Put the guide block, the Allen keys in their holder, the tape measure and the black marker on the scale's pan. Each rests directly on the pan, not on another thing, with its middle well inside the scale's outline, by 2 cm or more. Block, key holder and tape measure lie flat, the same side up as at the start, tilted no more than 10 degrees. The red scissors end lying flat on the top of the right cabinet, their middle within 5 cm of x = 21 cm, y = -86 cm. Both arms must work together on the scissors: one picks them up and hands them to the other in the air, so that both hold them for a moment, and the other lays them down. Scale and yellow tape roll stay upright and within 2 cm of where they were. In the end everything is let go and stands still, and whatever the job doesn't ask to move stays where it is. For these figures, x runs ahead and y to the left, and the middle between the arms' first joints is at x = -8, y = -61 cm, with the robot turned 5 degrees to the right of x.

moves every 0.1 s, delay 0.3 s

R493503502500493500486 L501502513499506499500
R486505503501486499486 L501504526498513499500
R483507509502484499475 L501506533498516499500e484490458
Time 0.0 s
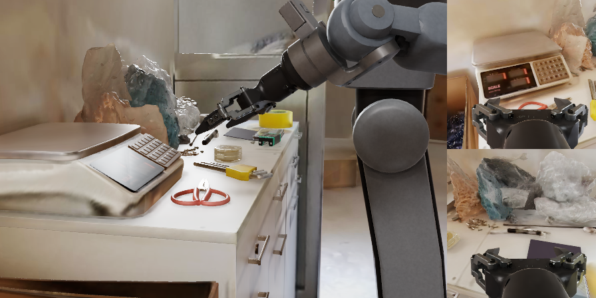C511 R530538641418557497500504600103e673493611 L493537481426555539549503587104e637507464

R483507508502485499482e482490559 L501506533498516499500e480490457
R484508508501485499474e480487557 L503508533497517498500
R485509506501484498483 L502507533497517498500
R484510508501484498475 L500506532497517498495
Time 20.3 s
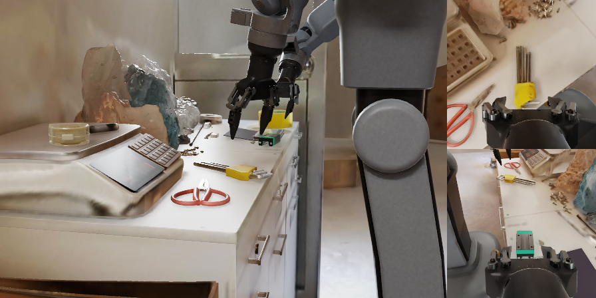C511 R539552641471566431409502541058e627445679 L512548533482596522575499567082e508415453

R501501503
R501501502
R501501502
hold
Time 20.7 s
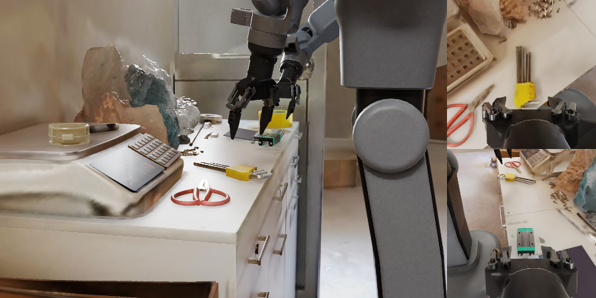C511 R540552642471566431409502541058e627445679 L512548533482596522575499567082e508416453

hold
R497509493 L497513502
R493517484 L495525504
R492521477 L495531504
R493521477 L496532503
R494519479 L496529503
R495517482 L498526503
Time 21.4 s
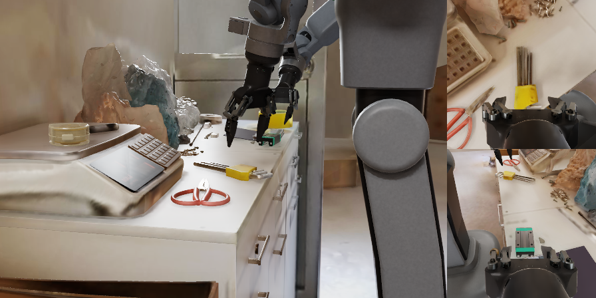C511 R537556639470566431409502541058e624446680 L510554534481596522575499566082e504419457

R496513486 L498520503
R497511489 L499516502
R499506494500500500460 L500509501500500500460
R500502498500500500460 L501504500500500500460
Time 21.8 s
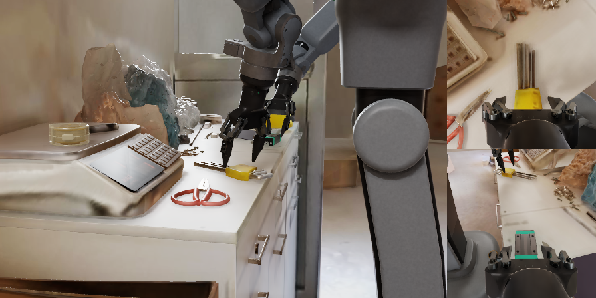C511 R535564631470566431409502541058e617449682 L508564536481596522575499566082e499427462

R500500500500500500460 L502502500500500500460
R500500500500500500460 L502502499500500500460
R500500500500500500460 L502502499500500499460
R501500500500500500460 L502502499500500499460
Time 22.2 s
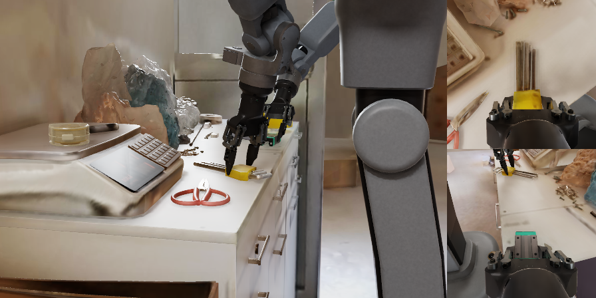C511 R534566629470566431409502541044e615450683 L508567536481596522575499566055e497429464

R499483498 L500484498
R498466497 L498467498
R485450489 L488453497e526470468
R479446481 L481449494e533470461
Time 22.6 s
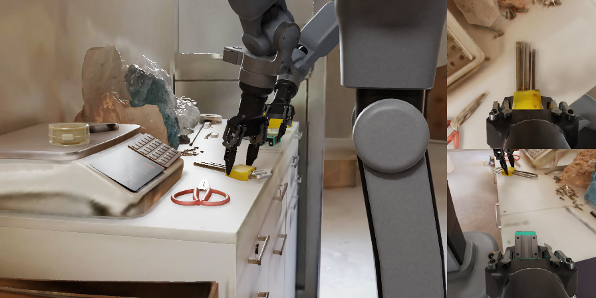C511 R535565629471566431409503541044e616449682 L508566536482596521575499567055e498428463

R485465484 L485469496
R493486493 L494488502
R499498500 L503500501
R499498500 L502500501
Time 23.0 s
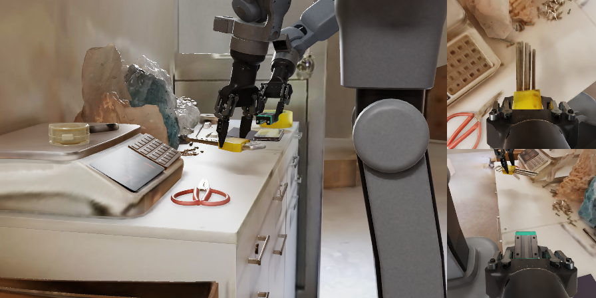C511 R531549625471566431409503541044e623446681 L503550533482596521575499567055e507418453

R498498500 L502500501
R498498500 L502500501
R498498500 L502500501
R498498500 L502500501
R498498500 L502500501
R498498500
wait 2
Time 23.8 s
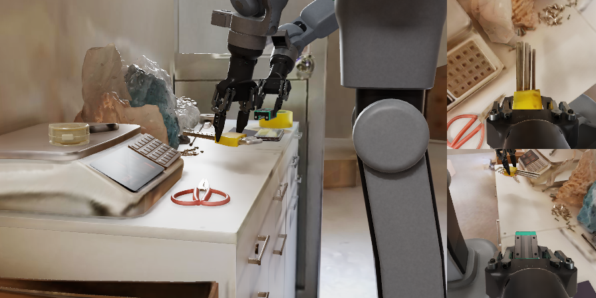C511 R530547625471566431409503541044e624446680 L503549533482596521575499567055e508417451

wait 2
R493496488500501500490 L499490493500502500490
R485492477500502500490 L497480486500504500490
R481488469499502501490 L493475482500504501490
R481488469500503500490 L492475482500504501490
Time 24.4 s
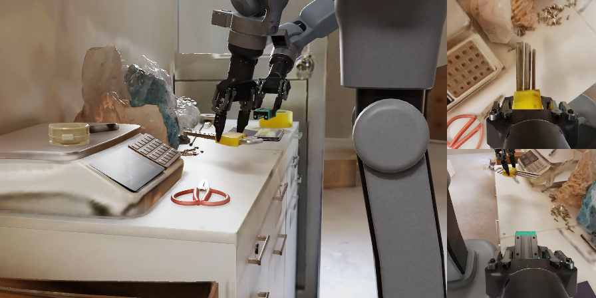C511 R529547624470566431409503542044e623446680 L503548533482596522575499566055e510416450

R482489470500503500490 L490476482500504501490e531478484
R481487469499502501490 L486477482500504501490e530475490
R482488470499502501490 L481479480499504501490
R481488470500502501490 L477481481500503501490
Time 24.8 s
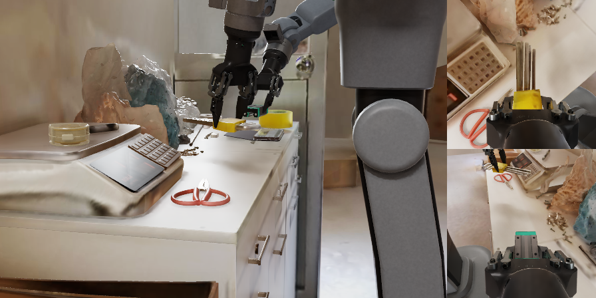C511 R522543614467567433411503546044e620448681 L501540526484596523579498561055e521412439

R482489469500502500490 L474483482500503501490e521486495
R482488469500502500490 L473485483500503501490e516480504
R482488470500502501490 L469486482499503502490
R481488470500503501490 L468489482500503501490
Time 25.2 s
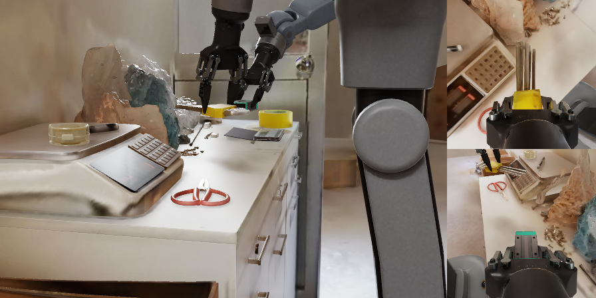C511 R514539603464566434414503550044e614450683 L496532519486596524583498555055e531407434

R482489470500503501490 L468491484500503501490e503485510
R482488470500502501490e476514500 L467492484500502501490e499479519
R482489470500502500490e474516499 L466493484499503502490
R482489470499503500490 L465495485500503501490
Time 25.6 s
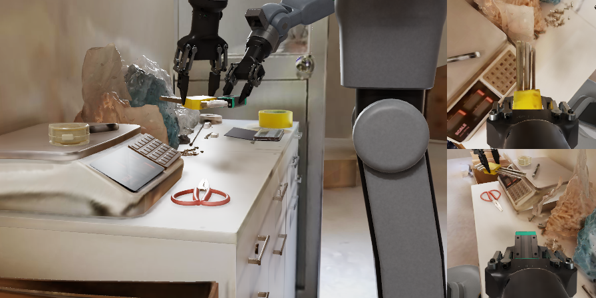C511 R506535591460566437416503555044e604453684 L486528513488596525587498550055e535403434

R482490470 L466497487500503501490e489487521
R481490471500502501490 L465498486499503501490e487484527
R478490473500503501490 L465498485499504501490
R478491473500503501490 L465499486499503501490
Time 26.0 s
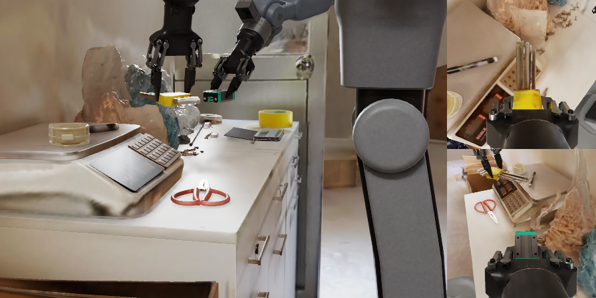C511 R498531579458566438419503558044e593458684 L475526508489596526590498544055e534398439

R477492473500503501490 L465499487499503501490e484496522
R476492474500503501490 L465499490500504501490e483496524
R475493475500503501490 L465499487499503501490
R474493475500503501490e461497486 L465500486499503501490
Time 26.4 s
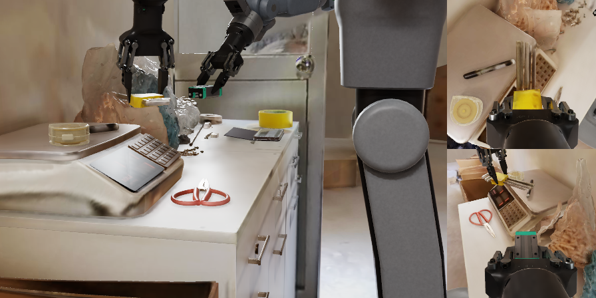C511 R490527568455566440421503562044e579463681 L463526503491596527592498539055e528396447

R473494476500503500490e460492485 L465499488500504501490
R472495477501503501490 L464497489500504501490
R471498479501504501490 L464497488500503502490
R471498479500504500490 L464497489500503502490
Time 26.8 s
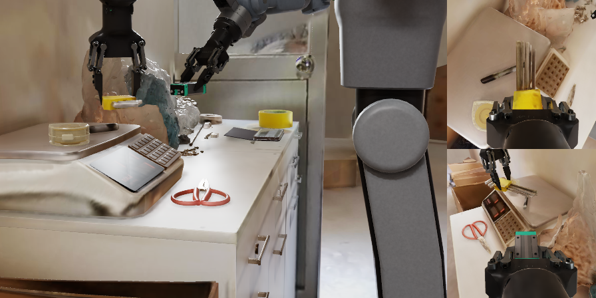C511 R481525557453566442424503565044e564465676 L451527499493596527595498533055e521396454

R469498480500504501490e466490479 L465498489499503501490
R468500481500504501490e467485479 L464499490499504501490
R468501482501503501490 L464499489500504502490e482520506
R467503483500504501490 L464499488500503502490e483522505
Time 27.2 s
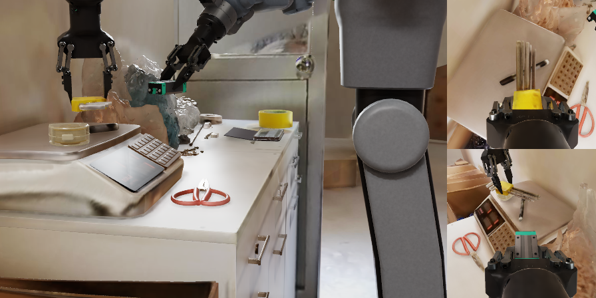C511 R470523548450566444428503569044e550465668 L439527495494596528596498527055e515401457

R467505483500504501490 L465500489500503501490
R467505483500504500490e473488474 L464502489500504501490
R467508483500504500490e474485473 L464504490500504502490
R466509486501504502490 L465506489500503502490
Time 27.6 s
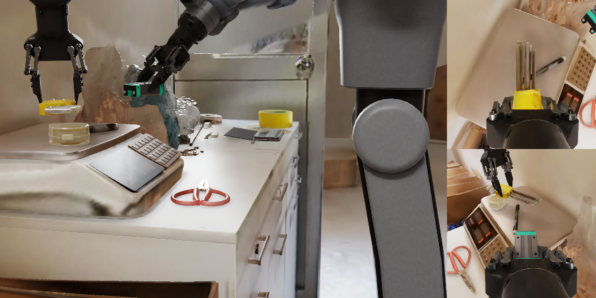C511 R458524539447566447431502572044e538463659 L427528490496596528598498521055e508409460

R479508494501503501490 L477503494
R485511495500503500490 L481505496500501502490
R486515495e489494485 L484508498500502501490
R487516493500502500490e488492484 L485511497
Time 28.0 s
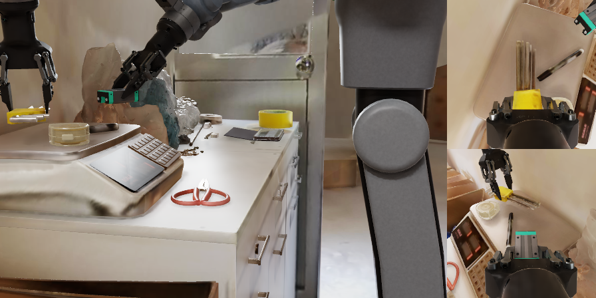C511 R447527532445566449434503575044e529460649 L416531486498596528599498515055e500420465

R489509498 L488505499500501501490
R492507500 L491503501
R495510501 L494505502
R497512500 L496506502
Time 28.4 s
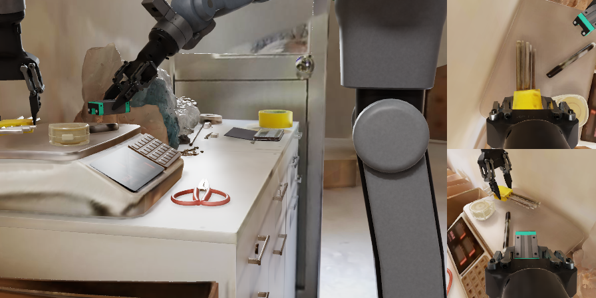C511 R443532529444566450436503577044e525460644 L412536485499596528599498512055e497427468

R498510500e497497496 L496504502
R498507500e497495496 L495502502
R497505500 L495502502
R497505500 L495503502
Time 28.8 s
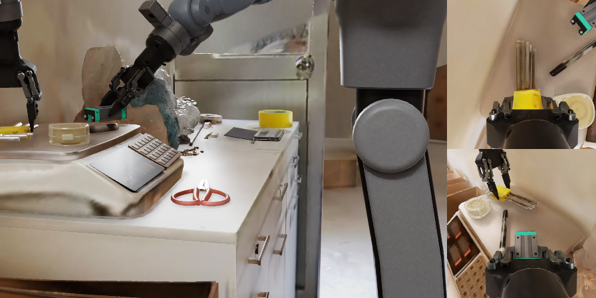C511 R441536529444566451436503577044e525460642 L411539484499596528599498512055e496430468

R497506500 L495503503
R498506500 L495501503
R498503500500500501515 L496499502500500501516
R499500500500500501515 L497499502500500501516
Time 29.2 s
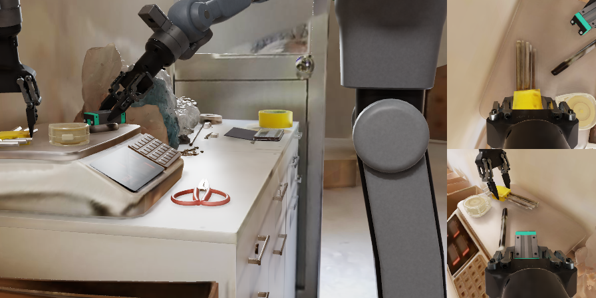C511 R441538529443566451436503577044e524460641 L411540484499596528599498512055e495431468

R499501501500500501514 L497499502500500501515
R500502501501500500505 L498500502500500501505
R500502501 L498500502
R500502501 L499499502
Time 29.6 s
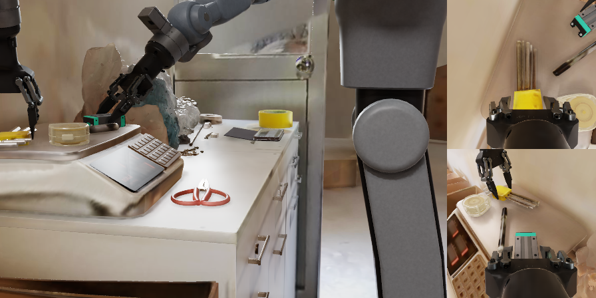C511 R440539529443566451436503577055e524460641 L410541484498596528599499512067e495431469

R500502501 L498499501
R500502501 L498499501
R500502501 L499499501
L498499501
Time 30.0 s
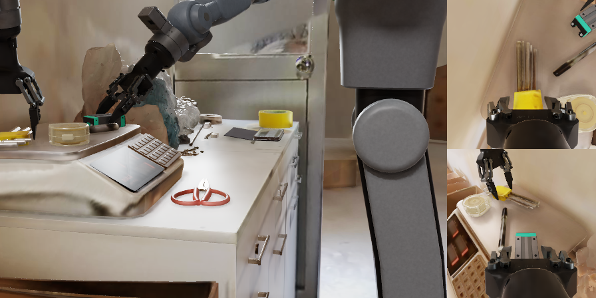C511 R440539529443566451436502577058e524460641 L410541485497596528599499512070e495431469

L498499501
L498499501
L498499501
L498499501
L498499501
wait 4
R503489503 L501487498
R507478506 L503474497
R512471510500498500500 L511469497501500500500
R517473511500496500500 L521474496502501499500
R521480514502493499500 L530483497502502499500
R524485515503491499500 L533488499503502500500
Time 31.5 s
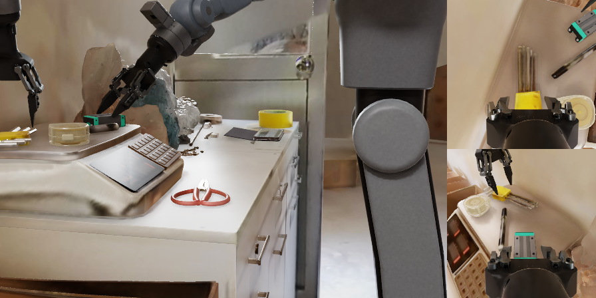C511 R442535531443567451436502577058e525457644 L410534485496596528599500512070e497426467

R524489517503490499500 L538493502503502499493
R526492518503490499500e515471517 L539497502503502499493
R525494519503491499494e515469515 L539500503503502499490e525487471
R525494518503491499494 L540501502504502499494e525491469
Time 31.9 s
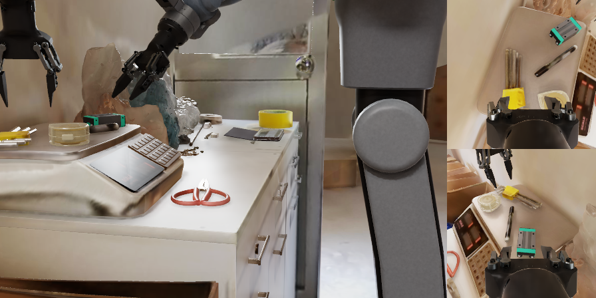C511 R451528537450569448428501570058e530450652 L420526484496595531599500510069e505415459

R525497518503491499493 L539502505504502499491
R526498518503490499500 L538502504503503499494
R527499519503490499494e516479511 L538504503503503499491
R526499519503491499500e516478509 L538506503504502500494
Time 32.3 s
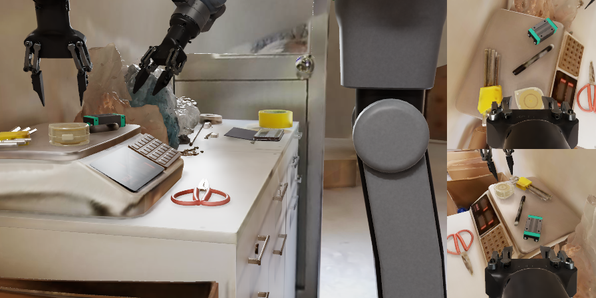C511 R461526545458572445420499560053e536440658 L434526484497594535600500508059e515409449

R525499519503491499494 L538507504504502500491e525503473
R525500518503491498500 L538509504503502499493e524506474
R525501518503491498500 L536510506503502499495
R525501518503491499500 L536510506504503499500
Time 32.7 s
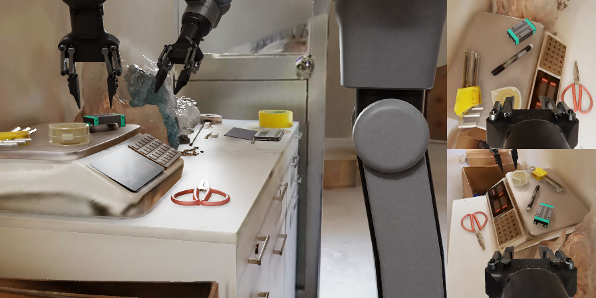C511 R472526553468576443412498548046e543434662 L448527484498592539600500505049e524407441

R525502518503491499500 L536512505504503499500
R526502517502490499500e514488506 L534514505503502500500
R525502517502490499500e514489506 L533515506503502500500
R525504518503491499500 L534516507504502500500e519515481
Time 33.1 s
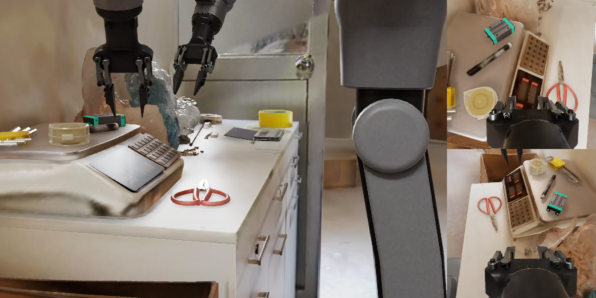C511 R482528561477579444406498535044e549430666 L461531485499590543600499503043e532409432

R525504517503491499500 L532518507504502500500e517517481
R526505517503491498500 L532519508504502499500
R523505516502492498500 L528517507503502499500
R519504513502493499500 L523516506503502500500
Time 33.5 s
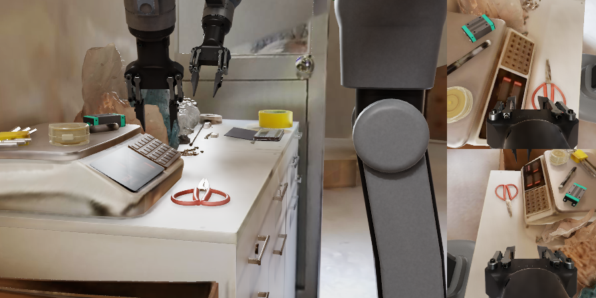C511 R492530569487582445402499522044e555427669 L473538486500589546600500500043e539413425

R515503510502494500500 L518513505
R509501504500496500500 L512507503
R508501503500497499500 L509505504e504508495
R508502505501497499500 L508506504502501500500e504509494
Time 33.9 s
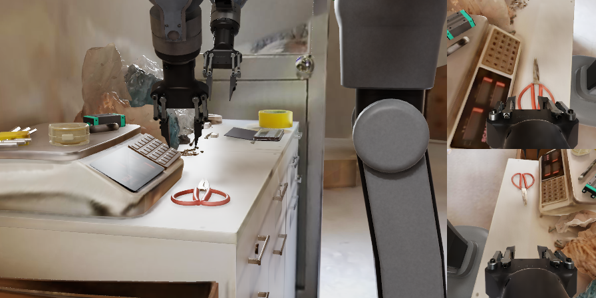C511 R501532576494585447401500511044e559426671 L483545488501587549600500498043e543417421

R507501505501497500500e505504504 L510507504
R506500504e506505504 L508506502
R506500501500498500500 L508505503
R506501501 L507505503
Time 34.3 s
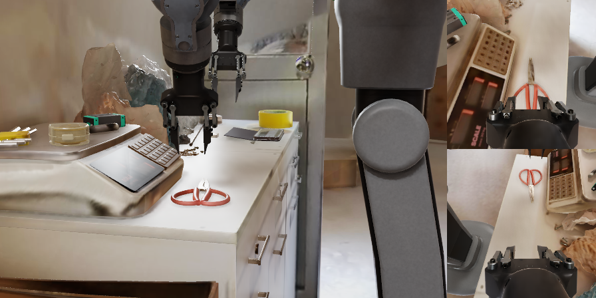C511 R504533578497586448400501506044e560425671 L486547488501586551600500498043e544419420

R506501502500498499500 L507505502501501500500
R506500502500498499500 L507505502
R503500502 L506504502
L504502503
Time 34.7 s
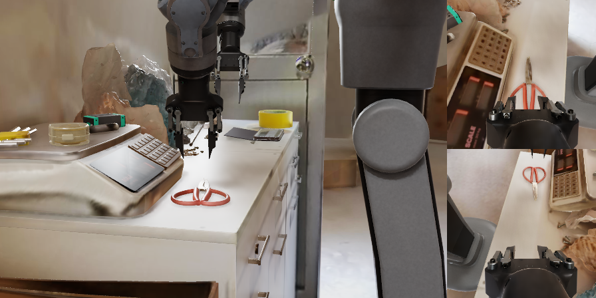C511 R506534579499586449400501504044e561426672 L488549489501586551600500497043e544420419

L503501502
R500498499 L503501502
R500498499 L503501501
L503501501
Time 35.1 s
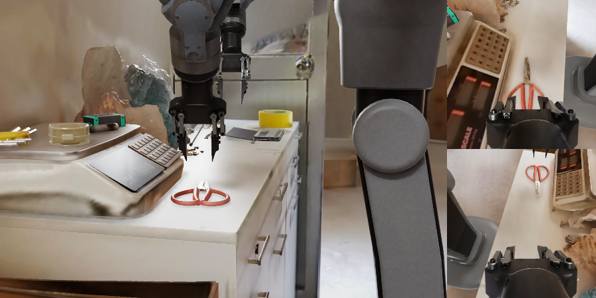C511 R507535580500586449400502503044e561426672 L489550489501586551600500497043e545421419

L502500501
L502500502
L502500502
L501500502
L501500502
L501500502
L502500501
L502500501
L502507511
L501514521
L504519526
